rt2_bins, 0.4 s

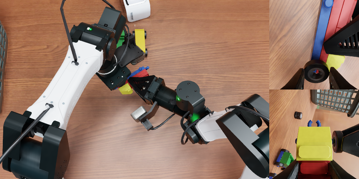R 327 40 118, 54 83 -17, 0 21 98, 31. L 321 83 151, 1 -22 -98, -78 -62 13, 27. Camera 24 60 916, 33 -3 -94, -4 -100 2

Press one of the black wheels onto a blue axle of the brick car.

0 128 129 130 129 127 128 255 128 127 126 128 128 128 193
